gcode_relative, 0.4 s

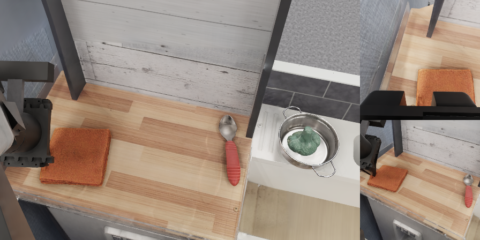R 242 171 25, 53 11 -84, 21 -98 1, 7. Camera -12 -128 603, 55 14 -82, 25 -97 0

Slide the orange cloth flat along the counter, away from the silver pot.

G91 G1 X0.5 Y-0.7 Z0.4 A0.0 B0.0 C0.0 S0.0
